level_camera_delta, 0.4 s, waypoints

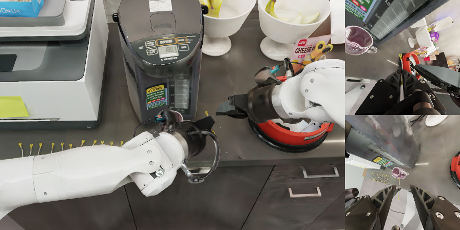R 125 688 482, -59 73 34, 81 55 21, 31. L 89 712 457, 55 51 66, 59 -80 13, 2. Camera 869, 0 82 57, 100 0 0

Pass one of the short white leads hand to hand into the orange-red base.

R493502496499504503499 L511498500501500496498
